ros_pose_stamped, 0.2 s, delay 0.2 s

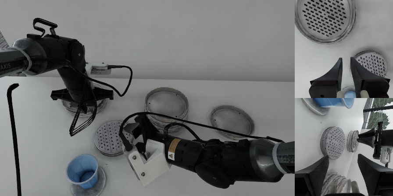R 275 69 91, 53 70 -48, 30 38 88, 65. L 375 212 88, 15 1 -99, 5 -100 0, 16. Camera 23 48 496, 70 -3 -71, -1 -100 3
right_pose: {position: {x: 0.2746, y: 0.0688, z: 0.0911}, orientation: {x: 0.279, y: 0.815, z: 0.483, w: 0.159}}
right_gripper: {position: 0.0651}
left_pose: {position: {x: 0.3746, y: 0.2122, z: 0.0876}, orientation: {x: -0.997, y: -0.024, z: -0.077, w: 0.003}}
left_gripper: {position: 0.0157}

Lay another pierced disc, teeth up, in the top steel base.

right_pose: {position: {x: 0.2758, y: 0.0749, z: 0.0928}, orientation: {x: 0.268, y: 0.805, z: 0.503, w: 0.166}}
right_gripper: {position: 0.0661}
left_pose: {position: {x: 0.3744, y: 0.2122, z: 0.0874}, orientation: {x: -0.997, y: -0.024, z: -0.078, w: 0.003}}
left_gripper: {position: 0.0163}
